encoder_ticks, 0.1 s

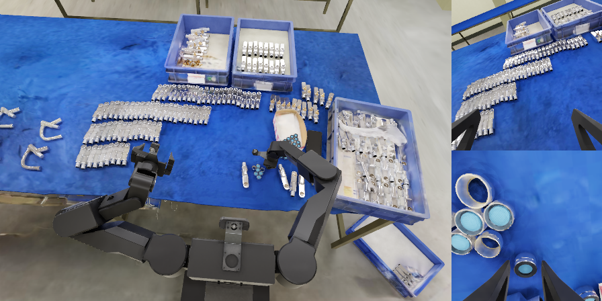R joints -85 27 112 -60 -79 39 59, 538 -186 18, 1 1 -100, 97 -25 0, 34. L joints 91 -75 -52 143 64 45 -82, 346 299 427, 93 0 -36, -12 -95 -30, 99. Camera -111 19 1220, 52 3 -86, 7 -100 1
1076,2351,3323,1361,1154,2491,2720,34,3078,1194,1456,3669,2774,2558,1116,99

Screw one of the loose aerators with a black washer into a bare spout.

1075,2347,3326,1363,1153,2488,2723,27,3078,1194,1456,3669,2774,2558,1116,99
